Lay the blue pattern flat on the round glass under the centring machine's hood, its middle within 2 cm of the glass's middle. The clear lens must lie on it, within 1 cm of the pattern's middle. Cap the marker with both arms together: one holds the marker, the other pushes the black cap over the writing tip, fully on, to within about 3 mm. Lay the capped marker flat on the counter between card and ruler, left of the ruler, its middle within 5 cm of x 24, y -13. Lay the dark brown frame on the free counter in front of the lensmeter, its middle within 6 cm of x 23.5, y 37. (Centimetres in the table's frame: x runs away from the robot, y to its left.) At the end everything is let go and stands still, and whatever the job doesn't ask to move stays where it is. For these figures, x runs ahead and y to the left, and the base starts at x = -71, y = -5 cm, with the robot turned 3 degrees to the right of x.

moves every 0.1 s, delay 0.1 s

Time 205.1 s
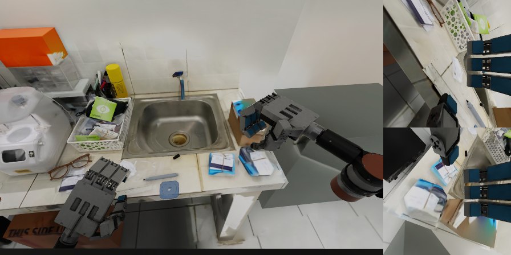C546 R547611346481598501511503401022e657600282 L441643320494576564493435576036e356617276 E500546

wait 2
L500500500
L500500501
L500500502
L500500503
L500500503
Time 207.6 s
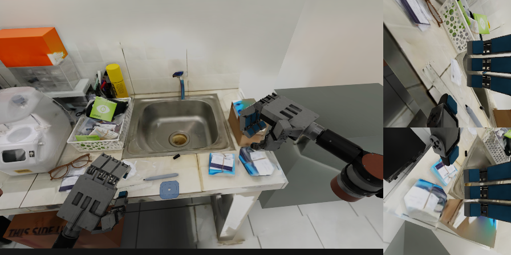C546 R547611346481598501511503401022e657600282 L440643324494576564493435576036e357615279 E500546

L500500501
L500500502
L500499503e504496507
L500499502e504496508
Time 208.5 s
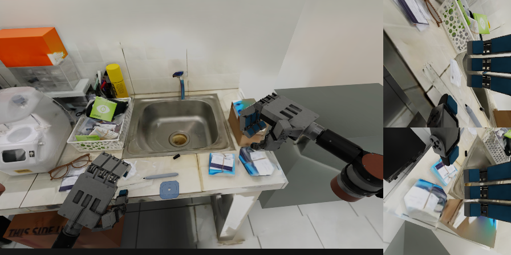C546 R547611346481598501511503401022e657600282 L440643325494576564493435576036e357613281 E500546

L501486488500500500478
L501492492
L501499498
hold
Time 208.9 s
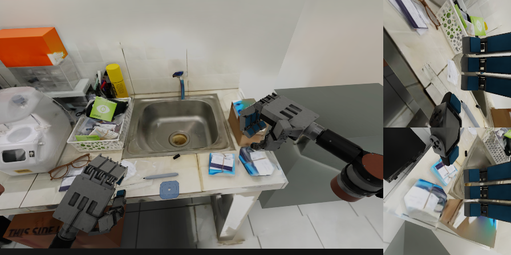C546 R547611346481598501511503401022e657600282 L441640322494576564493435576013e359615280 E500546

hold
L512501493503501502500e509508496
L539502477509501505500e531527484
L556500465513500506500e546538473
L544497470510500504500e538528476
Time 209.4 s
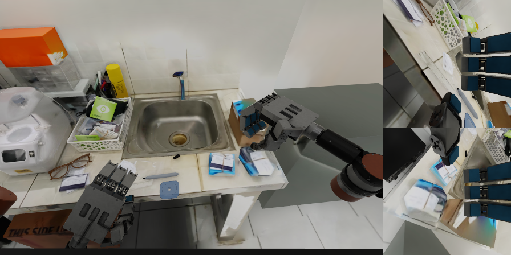C546 R547611346481598501511503401022e657600282 L455640314488566574498425567013e366621277 E500546

L519498486503500501500e516511489
L504500497
hold
hold
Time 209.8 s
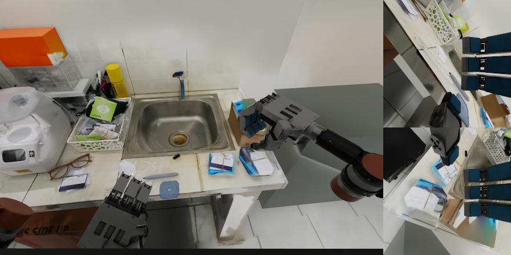C546 R547611346481598501511503401022e657600282 L460639310488564576499424565013e374626271 E500546

hold
L502501501501500500500e502501499
L509504502503500500500e509504496
L518508503505500501500e518507493
L524511503507500502500e524508490
L526513503507500503500e527508488
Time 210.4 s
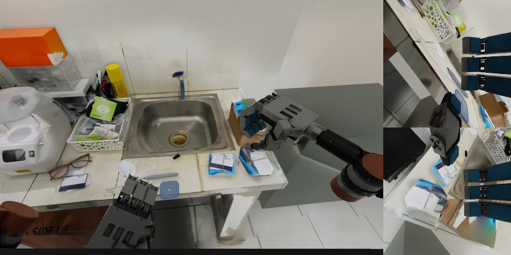C546 R547611346481598501511503401022e657600282 L467643312487558580500419558014e380628269 E500546

L526514503507500504500e527507487
L523513503506500504500e525506488
L518509502504500503500e520504490
L510506501e512502494
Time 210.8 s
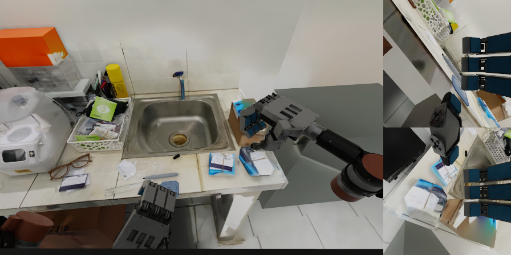C546 R547611346481598501511503401022e657600282 L477648313484550585505414551014e390631265 E500546

L504503500e505501498
hold
hold
hold
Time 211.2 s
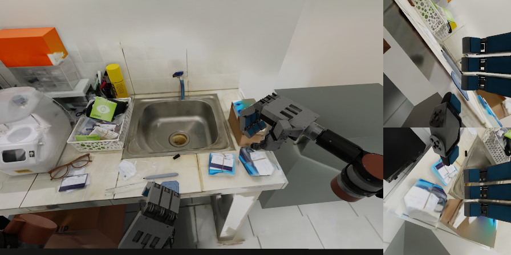C546 R547611346481598501511503401022e657600282 L478649313484550585506414551014e392631264 E500546

hold
L499499506e499498504
L497499518e498496510
L497499520e498495510
L498499509e499498505
hold
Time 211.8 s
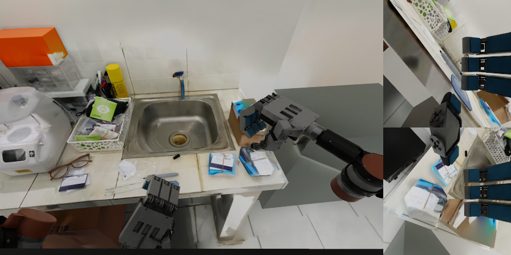C546 R547611346481598501511503401022e657600282 L477649319484550585505414551014e391630266 E500546

hold
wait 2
L501500501
L501499501
L500499502
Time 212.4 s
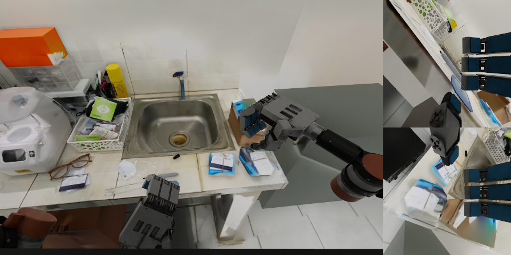C546 R547611346481598501511503401022e657600282 L477649319484550585505414551014e392630267 E500546

L500500502
L500500502
L500500503
hold
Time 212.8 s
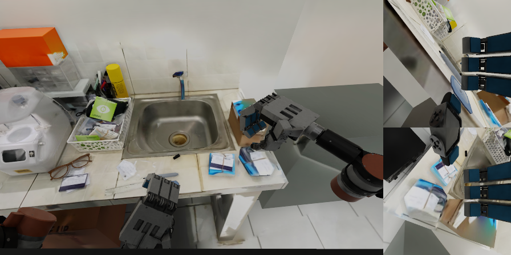C546 R547611346481598501511503401022e657600282 L477649320484550585505414551014e391630267 E500546

Le498502496
Le498502496
hold
hold
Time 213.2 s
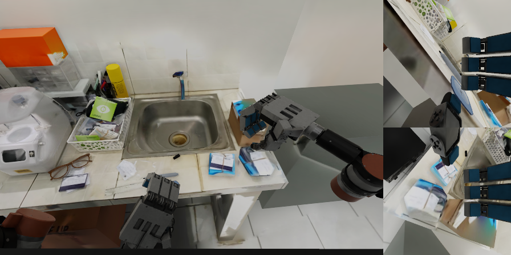C546 R547611346481598501511503401022e657600282 L477649320484550585505414551014e391630266 E500546

hold
hold
L500500500500500501485
L500500500500500501485
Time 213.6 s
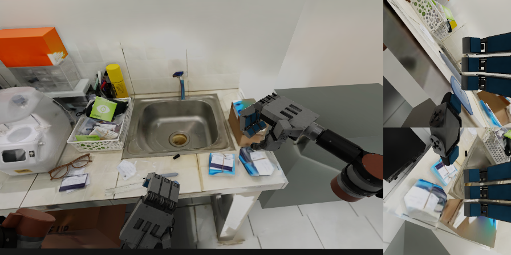C546 R547611346481598501511503401022e657600282 L477649320484549585506414551000e391630266 E500546

hold
hold
hold
hold
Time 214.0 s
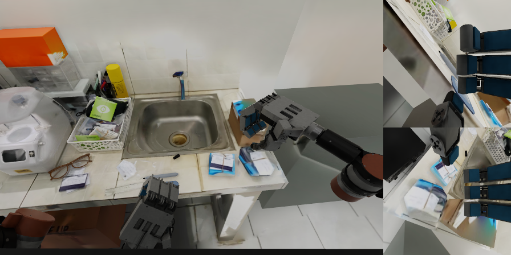C546 R547611346481598501511503401022e657600282 L477649320484549585506414551000e391630266 E500546

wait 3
L500498499
L500496499501500500500
L500492498504500501500
L501488497505500501500
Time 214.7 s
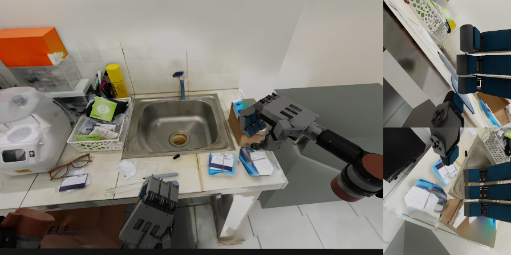C546 R547611346481598501511503401022e657600282 L477647319483547587507413548000e390630267 E500546

L501483498
L500479499
L499476500
L500475500
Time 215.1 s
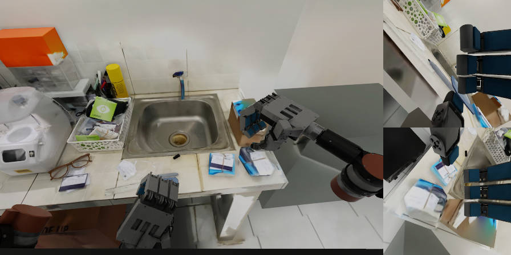C546 R547611346481598501511503401022e657600282 L477638319483545588507412546000e387629269 E500546

L500475500
L500477501e491498503
L500482501e493499501
L499486500
